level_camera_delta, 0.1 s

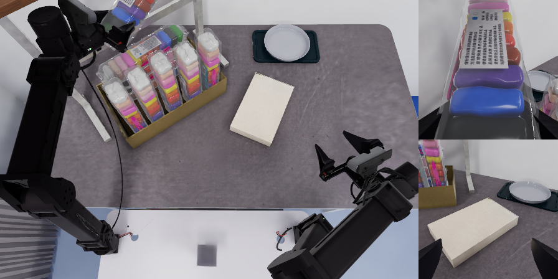R 320 648 235, -41 28 87, 91 0 42, 87. L -226 499 515, 60 21 77, 79 1 -61, 58. Camera 868, -1 94 35, 100 1 0

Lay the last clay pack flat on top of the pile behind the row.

R500500500500500500501 L471535505492514511460
